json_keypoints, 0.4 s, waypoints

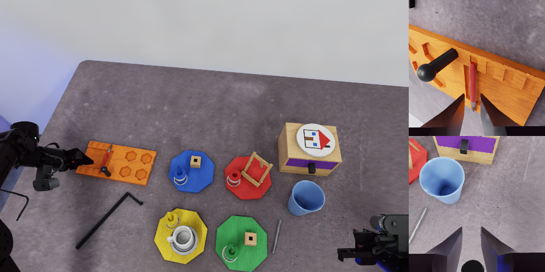R 295 -315 202, 57 7 -82, 14 -99 1, 20. L 447 397 55, 31 -54 -78, 4 83 -56, 16. Camera 152 -4 782, 51 7 -86, 12 -99 -1
{"right": {"points": [226.2, -323.6, 299.8, 291.8, -295.1, 201.3, 297.4, -334.9, 201.8]}, "left": {"points": [409.1, 461.8, 148.4, 447.4, 411.8, 44.7, 445.8, 381.7, 64.9]}}

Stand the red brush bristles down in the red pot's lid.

{"right": {"points": [226.4, -323.5, 299.7, 291.7, -294.7, 201.1, 297.5, -335.5, 201.6]}, "left": {"points": [420.3, 437.7, 112.3, 461.6, 387.3, 10.0, 459.4, 357.8, 29.8]}}
